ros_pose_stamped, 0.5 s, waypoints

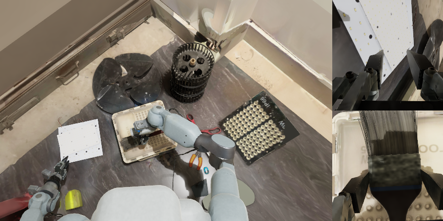R 436 92 93, -12 41 -90, 96 27 0, 66. L 338 475 105, 77 -11 -62, 62 -8 78, 31. Camera 76 -48 1464, 36 -2 -93, -6 -100 0
right_pose: {position: {x: 0.4361, y: 0.0921, z: 0.0930}, orientation: {x: -0.588, y: -0.778, z: -0.133, w: 0.174}}
right_gripper: {position: 0.0664}
left_pose: {position: {x: 0.3385, y: 0.4750, z: 0.1053}, orientation: {x: 0.679, y: 0.593, z: 0.284, w: 0.327}}
left_gripper: {position: 0.0311}

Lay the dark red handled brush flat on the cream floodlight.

right_pose: {position: {x: 0.4471, y: 0.0920, z: 0.0749}, orientation: {x: -0.592, y: -0.776, z: -0.132, w: 0.171}}
right_gripper: {position: 0.0874}
left_pose: {position: {x: 0.3382, y: 0.4751, z: 0.1051}, orientation: {x: 0.679, y: 0.593, z: 0.283, w: 0.326}}
left_gripper: {position: 0.0313}
